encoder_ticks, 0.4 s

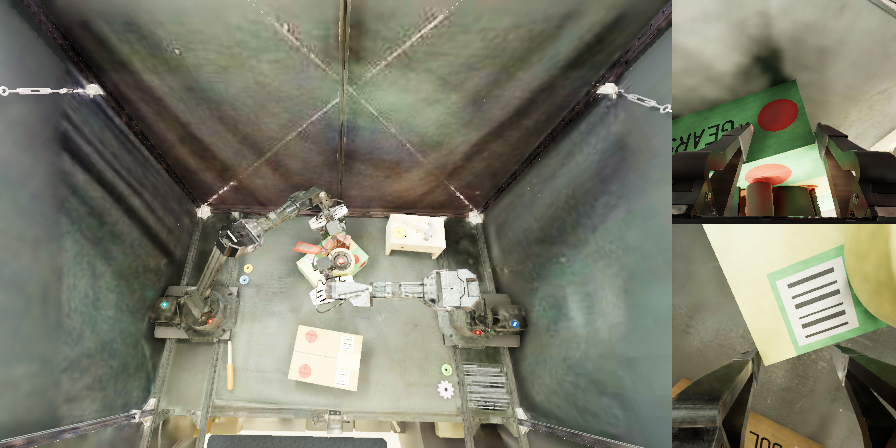R joints -4 26 -7 -13 63 67, 73 28 85, 22 12 -97, 41 -91 -2, 55. L joints 43 42 -30 -24 77 113, 314 16 72, -28 -28 -92, 44 -89 14, 54. Camera -175 8 1137, 44 0 -90, 2 -100 1
2004,2341,1966,1895,2767,2815,55,2539,2526,1710,1772,2926,3336,54

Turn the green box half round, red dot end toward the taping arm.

1970,2240,2140,1925,2656,2575,54,2568,2447,1839,1750,2899,3187,53
